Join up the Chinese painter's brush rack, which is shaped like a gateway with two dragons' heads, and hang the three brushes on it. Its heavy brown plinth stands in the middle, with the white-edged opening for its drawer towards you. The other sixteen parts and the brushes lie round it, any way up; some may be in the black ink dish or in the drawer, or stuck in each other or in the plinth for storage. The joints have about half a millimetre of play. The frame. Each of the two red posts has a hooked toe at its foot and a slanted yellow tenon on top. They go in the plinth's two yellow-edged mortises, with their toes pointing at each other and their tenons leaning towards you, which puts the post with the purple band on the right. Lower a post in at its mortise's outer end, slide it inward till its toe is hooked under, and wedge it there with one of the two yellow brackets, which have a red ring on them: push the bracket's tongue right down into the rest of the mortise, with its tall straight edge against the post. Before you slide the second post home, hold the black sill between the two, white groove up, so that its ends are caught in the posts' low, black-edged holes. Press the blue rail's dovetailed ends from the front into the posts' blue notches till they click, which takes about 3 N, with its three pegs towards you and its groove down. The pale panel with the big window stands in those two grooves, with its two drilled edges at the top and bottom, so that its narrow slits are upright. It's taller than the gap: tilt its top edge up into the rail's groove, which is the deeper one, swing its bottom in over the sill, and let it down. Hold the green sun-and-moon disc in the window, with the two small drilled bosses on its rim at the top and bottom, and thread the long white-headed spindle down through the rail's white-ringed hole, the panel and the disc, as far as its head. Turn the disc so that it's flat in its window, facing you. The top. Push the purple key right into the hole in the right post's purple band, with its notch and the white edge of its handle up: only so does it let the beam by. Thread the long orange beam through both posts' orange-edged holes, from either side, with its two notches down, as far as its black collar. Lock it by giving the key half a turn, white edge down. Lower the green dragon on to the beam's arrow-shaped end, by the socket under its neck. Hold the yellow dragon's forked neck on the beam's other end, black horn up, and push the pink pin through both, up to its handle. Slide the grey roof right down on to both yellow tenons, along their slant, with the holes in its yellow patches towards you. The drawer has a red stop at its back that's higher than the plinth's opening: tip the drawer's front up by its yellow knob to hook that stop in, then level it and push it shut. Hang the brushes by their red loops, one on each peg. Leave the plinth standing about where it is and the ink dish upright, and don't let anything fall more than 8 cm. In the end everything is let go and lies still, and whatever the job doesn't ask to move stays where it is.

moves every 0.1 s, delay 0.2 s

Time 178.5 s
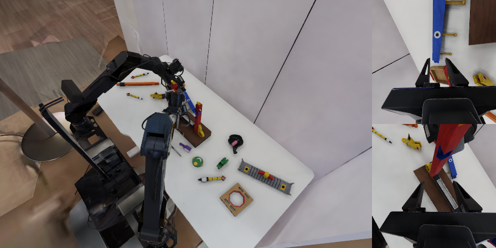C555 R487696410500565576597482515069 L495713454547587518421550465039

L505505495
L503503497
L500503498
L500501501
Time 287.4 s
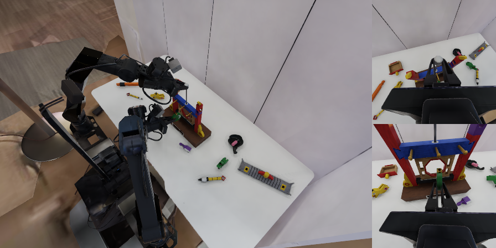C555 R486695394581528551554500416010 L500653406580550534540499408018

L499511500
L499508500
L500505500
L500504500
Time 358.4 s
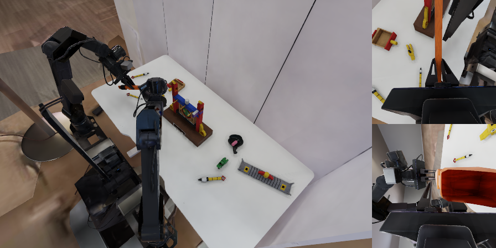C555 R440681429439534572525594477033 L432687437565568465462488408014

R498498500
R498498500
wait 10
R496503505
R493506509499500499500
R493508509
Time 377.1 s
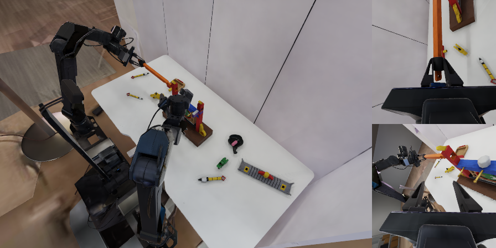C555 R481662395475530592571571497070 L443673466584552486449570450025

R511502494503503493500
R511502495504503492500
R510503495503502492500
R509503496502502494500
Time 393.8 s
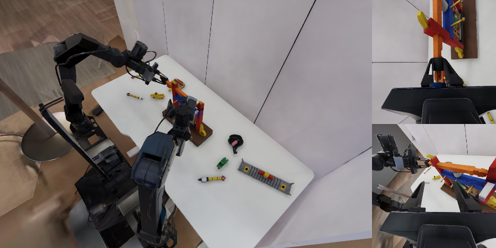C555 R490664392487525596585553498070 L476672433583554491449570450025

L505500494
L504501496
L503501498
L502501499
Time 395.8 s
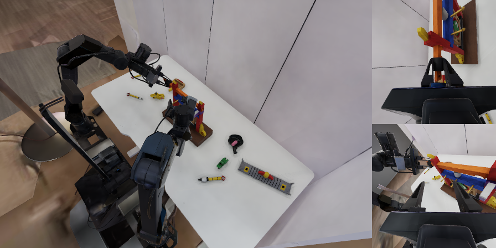C555 R490664392487525596585553498070 L481672428583554489448570450025

L503500496
L501500498
hold
hold
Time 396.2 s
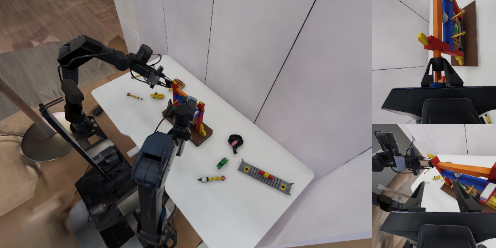C555 R490664392487525596585553498070 L482672427583554489448570451025

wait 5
L503500497
L505500495
L506500493
L506500494
L506500494
L506500494
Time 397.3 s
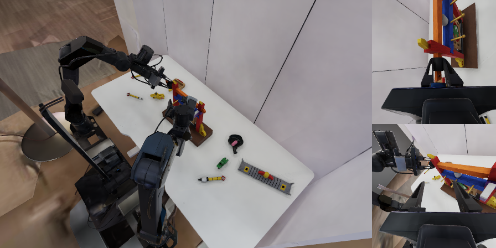C555 R490664392487525596585553498070 L484672425583554489448570450025

L504500495
L502500498
L502500498
L502500498
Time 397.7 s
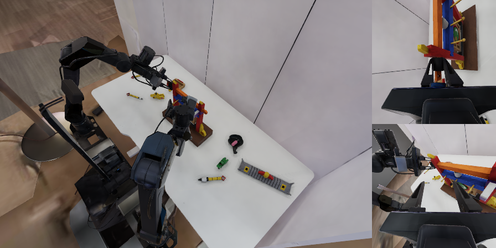C555 R490664392487525596585553498070 L485672424583554489448570450025

L501500498
L501500498
L501500498
hold
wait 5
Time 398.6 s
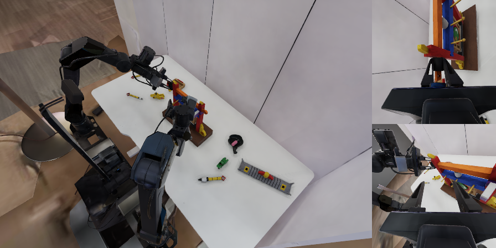C555 R490664392487525596585553498070 L485672424583554489448570450025

hold
hold
L501501499500500500514
L501500499500501500506
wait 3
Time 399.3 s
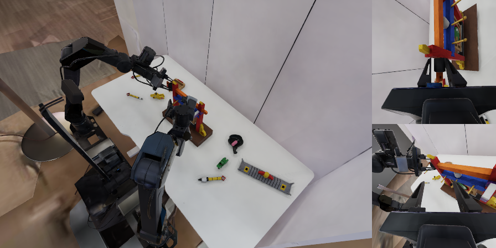C555 R490664392487525596585553498070 L485673424583555490448569450031

hold
hold
hold
hold
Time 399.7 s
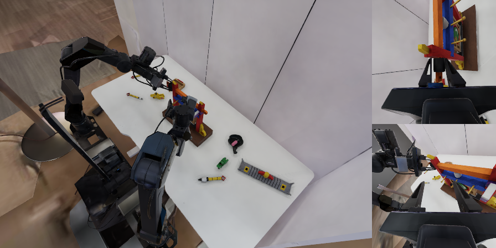C555 R490664392487525596585553498070 L485673424583555489448569450031

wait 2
R504487493 L489493503
R508474486501500499500 L479487504
R510470487503500498500 L479487505
R513469485503501499500 L483490504501497500500
R516473482 L484494500503496500500
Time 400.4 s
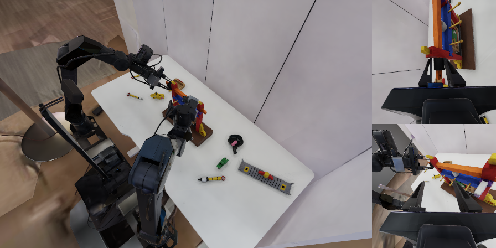C555 R491658389487524596585552498070 L481668423584553487448570451031

R516476483 L486497499503495501500
R517472482 L492496493505494499500
R519474480 L497498487507492498500
R519477482 L497502485507494498500
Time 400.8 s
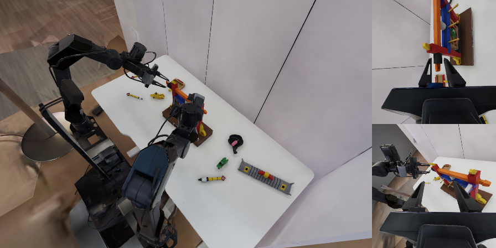C555 R496651383486525596585553498070 L477665423585552494452573452031

R519480482501501498500 L501504480509492498508
R519484481 L505506477511489497508
R516493485 L510508467512490496506
R511502491 L512509468513489496500
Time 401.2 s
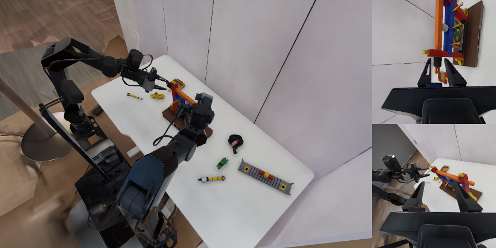C555 R503644376486525596585552498070 L479665416587548511461581456038

R504505496 L514512468513489497500
R502503498 L515512468513490497500
L517512468513490496500
L519511469513489496500
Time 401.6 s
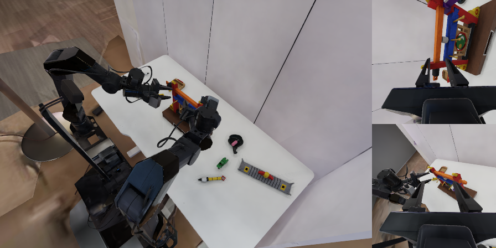C555 R506644374487525596586552498070 L484666405587537533474591467039

L520512469513489496500
L521512470513489496500
L522513471514489496500
L521512474513490497500
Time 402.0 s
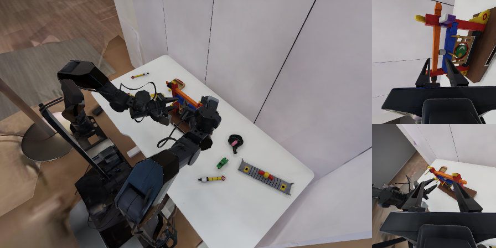C555 R506644374487524596586552498070 L492669393582523552486597480039

L514511483508493498500
L512508488506494498500
L511505491507493498500
L511504491506493497500
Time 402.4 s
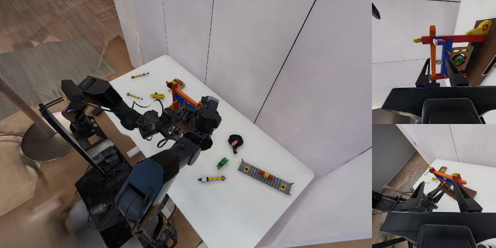C555 R506644374488524596586552498070 L498672385578512562491599492039

L509508492505494499500
L507507495504495499500
L506504499503496499500
L505504501503496499500
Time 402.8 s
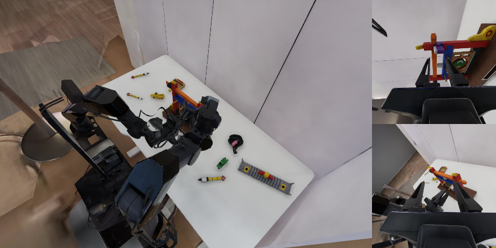C555 R506644373488524596586552498070 L503672381574505567494600499039

L505504502503496500500
L506505502502496500500
L506504502502496500500
L503503503502497500500
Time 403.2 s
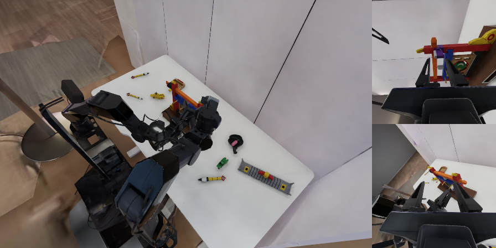C555 R506644373488524596586552498070 L506673380572502569496600502039

L500503504
L499503504
L498502505
L498502505
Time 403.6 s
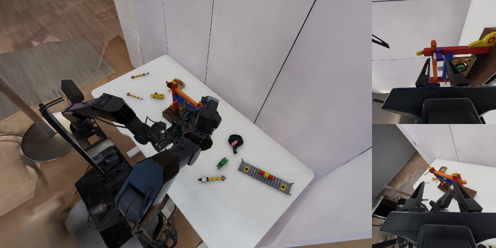C555 R506644373488524596586552498070 L507673380571500570497600503039

L499502503
L499501502
hold
hold
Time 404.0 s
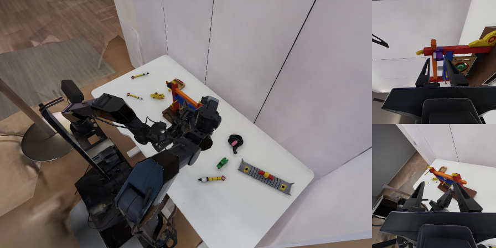C555 R506644373488524596586552498070 L506673380571500571496600503039

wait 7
L504500505498499497500
L507501510497499495500
L508501511498500496500
L508501509
L507499505
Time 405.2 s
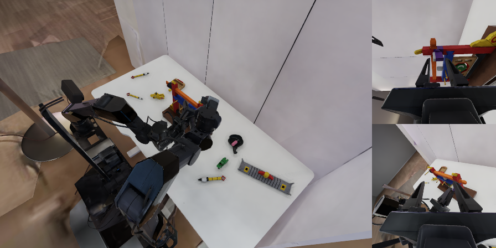C555 R506644373488524596586552498070 L508674384569500572499600502039

L507499504
L507500504
L507500504
L507500505
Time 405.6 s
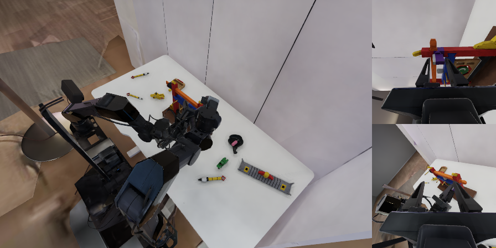C555 R506644373488524596586552498070 L510674386569499572499600502039

L506500503
L504500501499500499461
L502500499499501499461
L501500499499501499474
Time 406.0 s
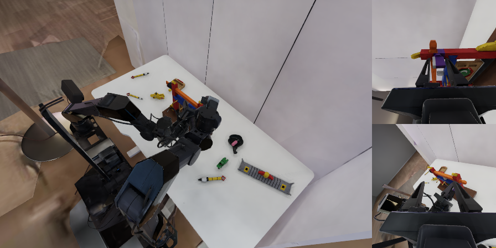C555 R506644373488524596586552498070 L511674388569499572499600502026

L501500499500501499475
L501499499500501499475
L501500499
hold
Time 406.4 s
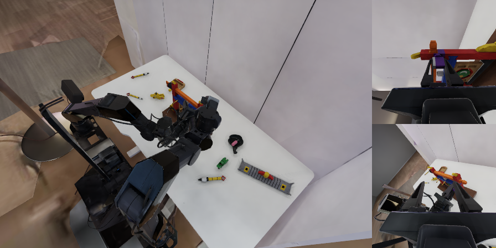C555 R506644373488524596586552498070 L512674387569499572501600501026

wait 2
L500500500494500495506
L500500500488500489500
L500501500487499488500
L500501501487499488500
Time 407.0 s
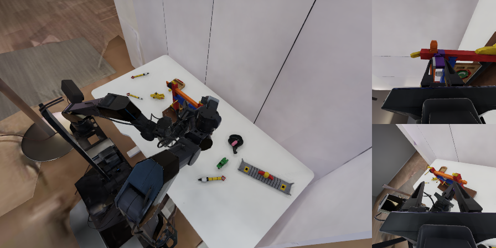C555 R506644373488524596586552498070 L512674387570499572509599493026

L500500501487499487500
L500500500487499487500
L500501500487499487500
L500500500487499487500
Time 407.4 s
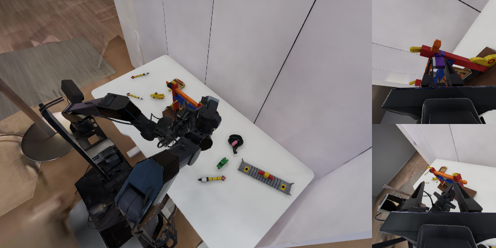C555 R506644373488524596586552498070 L512674387569500572527593474026

L500500500487500487500
L500500500486500487500
L500500500486499487500
L501501499487499488500
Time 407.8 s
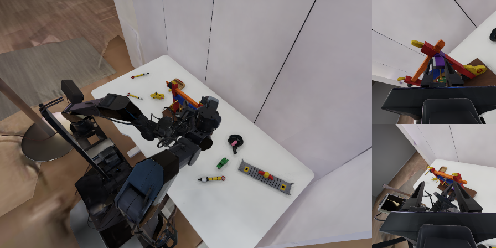C555 R506644373488524596586552498070 L512674387569501572544579457026

L500500499487500487500
L500500500487500487500
L500499500487500487500
L500499499487500487500
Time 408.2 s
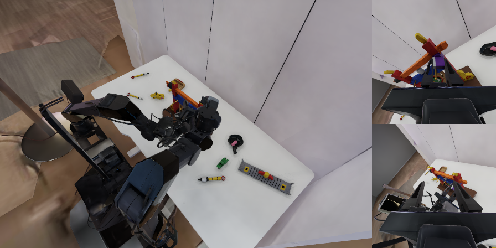C555 R506644373488524596586552498070 L512674387569501572557560444026

L500499499486500487500
L500499499486500487500
L500499499487500488500
L500499499487500488500
